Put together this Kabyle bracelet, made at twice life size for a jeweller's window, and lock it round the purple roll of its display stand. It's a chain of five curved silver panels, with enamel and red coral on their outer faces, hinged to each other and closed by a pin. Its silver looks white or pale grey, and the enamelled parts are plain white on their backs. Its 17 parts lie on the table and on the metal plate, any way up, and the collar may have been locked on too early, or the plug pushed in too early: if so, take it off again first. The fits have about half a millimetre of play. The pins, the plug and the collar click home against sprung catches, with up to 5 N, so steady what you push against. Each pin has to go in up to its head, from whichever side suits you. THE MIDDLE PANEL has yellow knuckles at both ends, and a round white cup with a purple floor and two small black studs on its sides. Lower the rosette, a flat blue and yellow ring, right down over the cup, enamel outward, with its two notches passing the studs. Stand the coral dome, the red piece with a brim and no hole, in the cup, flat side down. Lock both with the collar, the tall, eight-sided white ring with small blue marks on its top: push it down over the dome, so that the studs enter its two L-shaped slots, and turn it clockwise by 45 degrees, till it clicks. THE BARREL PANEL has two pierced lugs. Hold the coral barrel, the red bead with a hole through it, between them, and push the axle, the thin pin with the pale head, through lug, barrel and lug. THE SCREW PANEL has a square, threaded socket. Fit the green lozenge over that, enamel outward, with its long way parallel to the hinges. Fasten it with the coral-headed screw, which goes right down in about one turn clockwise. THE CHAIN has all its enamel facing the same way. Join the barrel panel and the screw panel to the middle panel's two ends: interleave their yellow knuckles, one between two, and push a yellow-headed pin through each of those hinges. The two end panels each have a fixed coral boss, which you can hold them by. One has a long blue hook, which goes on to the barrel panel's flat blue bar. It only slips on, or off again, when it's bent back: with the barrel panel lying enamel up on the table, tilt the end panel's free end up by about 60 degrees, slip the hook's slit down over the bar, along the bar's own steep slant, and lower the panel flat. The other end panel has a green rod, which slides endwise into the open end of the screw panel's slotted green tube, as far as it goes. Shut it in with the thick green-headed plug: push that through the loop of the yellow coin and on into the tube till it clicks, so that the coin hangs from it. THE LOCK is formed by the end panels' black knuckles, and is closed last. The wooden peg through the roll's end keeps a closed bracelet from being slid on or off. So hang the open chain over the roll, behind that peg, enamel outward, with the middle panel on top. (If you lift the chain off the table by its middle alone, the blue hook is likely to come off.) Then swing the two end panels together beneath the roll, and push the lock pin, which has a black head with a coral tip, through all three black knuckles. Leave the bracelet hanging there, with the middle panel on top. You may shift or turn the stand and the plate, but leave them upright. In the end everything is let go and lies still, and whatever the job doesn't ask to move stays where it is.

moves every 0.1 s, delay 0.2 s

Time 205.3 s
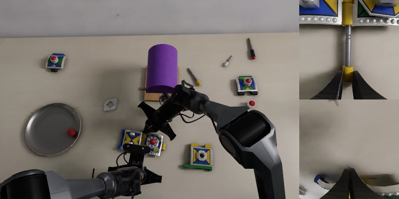C565 R490716322447583480569528433000 L484717286497597526598507483013

L499500502497500484490
L500499501497500480490
L500499500499500492490
L499499500501500506490
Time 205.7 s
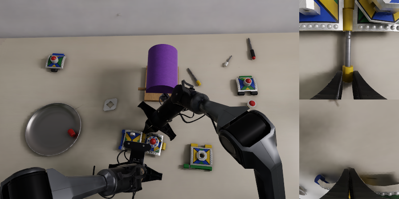C565 R490716322447583480569528433000 L484716287507597524598497482013

L499499500502500516490
L498499501503500521490
L498500501501501508490
L498500501500501494490
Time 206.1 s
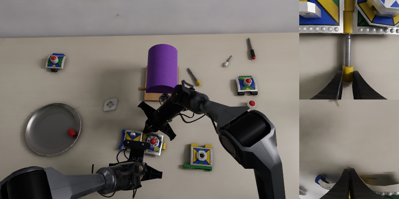C565 R490716322447583480569528433000 L485716288498597525598507483013

L498500500499501491490
L498500499499501494490
L498500498
L498499497
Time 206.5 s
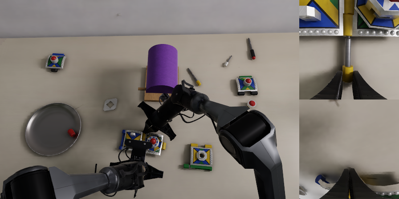C565 R490716322447583480569528433000 L485717289501597525598503482013

L498499497
L498499497
L498500498
L499500498
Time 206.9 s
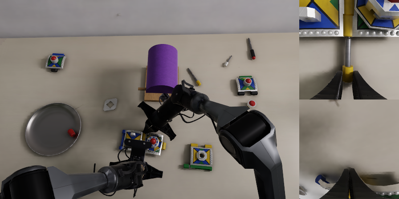C565 R490716322447583480569528433000 L485716288502597524598503482013

L499500499
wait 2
R499500495498499500500 L502498506501499499490
R499501491496498500500 L505497511
R499502488495497500500 L506497514501500498490
R498502486495497499500 L508496517
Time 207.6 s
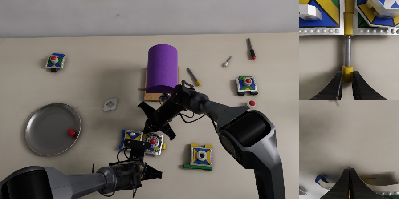C565 R490716321447583480569528433000 L484716289503597524598502482013

R498503484495496499500 L510495519502500497490
R498504481494496499500 L512495521503500497490
R498504479493495499500 L512495521503500497490
R498505477493495499500 L513494522503501497490
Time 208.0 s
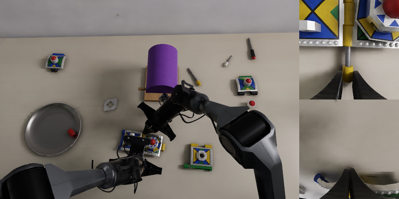C565 R489716321447582479570527434000 L484716292503597524598501482013

R499505479493495499500 L512494519503501497490
R499506480494496499500 L512494517503501497490
R500507481494496498500 L512494516503501497490
R500507479493496498500 L513494518503501496490
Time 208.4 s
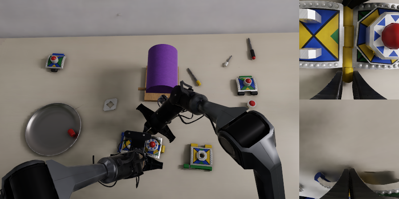C565 R489716319447582476571526434000 L485716295504597524598501483013

R499507478493495498500 L513493518503501496490
R500506477492495498500 L514493519504501496490
R500506476492495498500 L515493521504501496490
R500506476492495498500 L515492522504501496490
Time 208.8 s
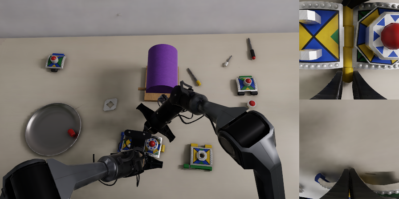C565 R489716319447582478570527434000 L485716296503597524598501482013

R499506475492495498500 L514492521504501496490
R499505473491494498500 L514492519504501495490
R499506473491494498500 L514492518504501495490
R499505472491494498500 L514492518504500495490
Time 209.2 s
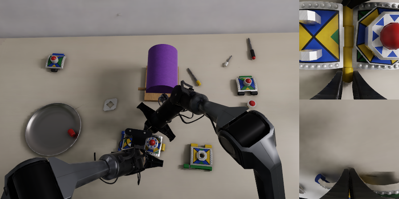C565 R489716320447582479570528434000 L485716297503597523598501482013

R499505472491494498500 L514492518504500495490
R499506472491494498500 L514492518505500495490
R499506472491494498500 L514492518505501495490
R499505472491494498500 L514492518504501495490
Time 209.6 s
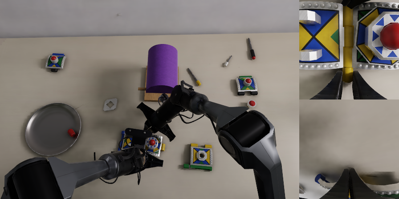C565 R489716320447582479570528434000 L485716297503597523598501482013

R499505472491494498500 L514492518504501495490
R499506472491494498500 L514492518505501495490
R499505472491494498500 L514492518505500495490
R499505472491494498500 L514492518505500495490
R499504480493495499500 L511494514504500496490
R499503486495497499500 L508496510503500497490
R500503489496498499500 L506497508502500498490
R500503489496497499500 L506497508502500498490
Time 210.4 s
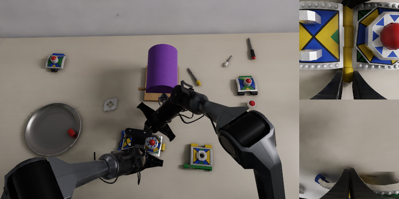C565 R489716321447582479570528434000 L485716297503597523598501482013

R500502493497498499500 L505497506
R500502496498499499500 L504498504502500499490
R500501498499499500500 L503499503
R500501501500500500500 L501500501501500500490
R500501504501501500500 L500500500
R501500506 L499501499500500501490
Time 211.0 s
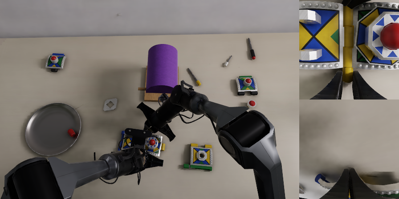C565 R489716321447582479570528434000 L485716297503597524599501483013

R501500506
R500500505
R500500504
R500500505
R500500505
R500500504
R500501504
R501501503
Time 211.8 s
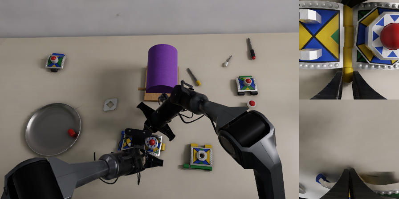C565 R489716321447582479570528434000 L485716297503597524599501483013

R501502502
R501502501
R501502500
hold
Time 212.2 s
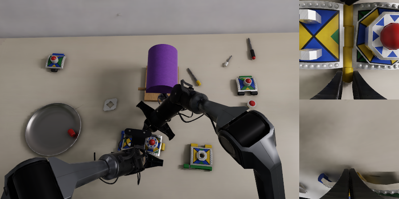C565 R489716322447582480569529434000 L485716297503597524599501483013

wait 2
R501495499 L500500500500501500523
R502488498 L500500500500501500523
R501480488 L500487499500501500517
R501473478 L499475497
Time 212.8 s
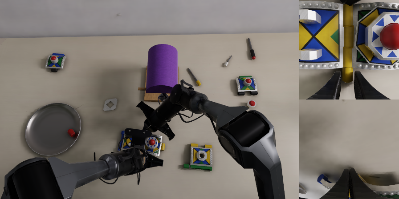C565 R489716322447582480569528434000 L485716297503597524599501483033

R500479478 L500472497
R499489483 L503475498
R499496489 L504481499
R500499491 L504484499
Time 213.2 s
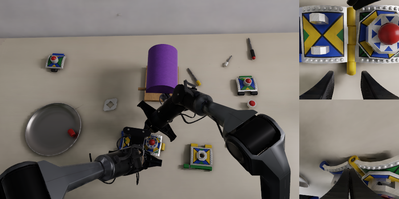C565 R489709319446582481568529433000 L484710296502597524598503482034

R500498492 L504485499
R499498494 L504485499
R499498496 L504485499
R500499497 L504487499
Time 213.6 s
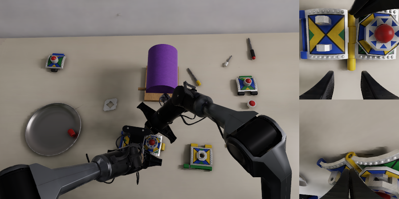C565 R489709317447582481569529433000 L484707296501597524598503482034

L505490500
L505493500
L505494500
L505494500
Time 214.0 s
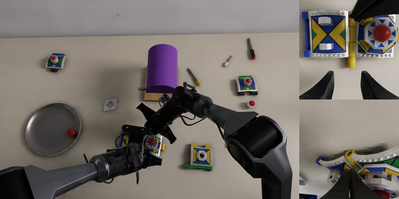C565 R489709317447582480569528433000 L484705296501597524598503482034

L505494500
L504495500
L502497500
hold
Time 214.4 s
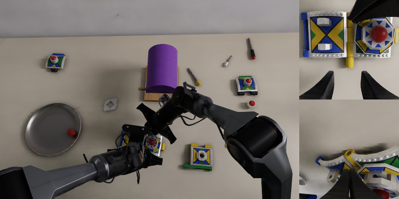C565 R489709316447582480569528433000 L485704296503597524598502482034

hold
hold
hold
L489493508500501500540
L478486515500502499540
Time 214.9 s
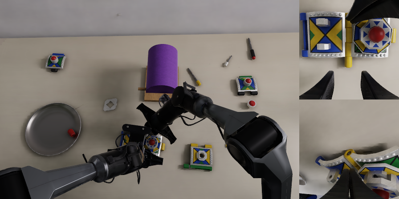C565 R489709316447582480569528433000 L485704296503597524598501482034

L470482519499502500540
L463483517499503500532
L460485514499504501519
L461486512499504501507
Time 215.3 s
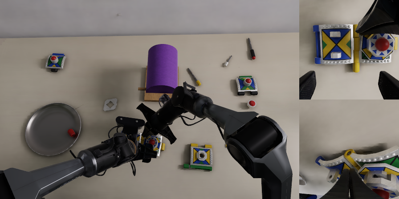C565 R489709316447582480569528433000 L479697302506597525598499480092

L460486509499504500500
L459486507500505500500
L462488505500505500500
R493492489501498500534 L466489503501505500500
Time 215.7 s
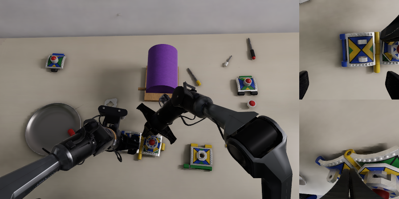C565 R489709316447582480569528433000 L466691306508597525597498476098

R487485478502495500534 L467489500501505500500
R481479470502493500524 L467489499501505499500
R486485476501495500505 L475494498500503500500
R488485474501495500500 L477495496501504500500
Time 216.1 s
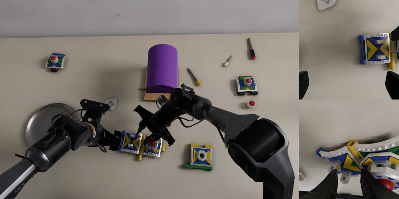C565 R485704311447582479572530437033 L456685308511596527596498471098

R489484471501495500500 L476494495502504500500
R487480467502494500500 L472492494503505500500
R489485474501495500500 L478495495502504500500
R490483475503495500500 L479495494503504500500
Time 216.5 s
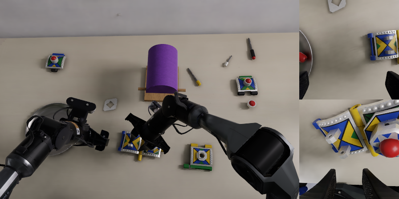C565 R481698302448582477576532443034 L448681308513595530594498466098

R490480472504494501500 L477494493504505500500
R490477470505493502500 L475492492505505501500
R490477488511492503500 L483496493503504501500
R491478508517492504500 L492501495
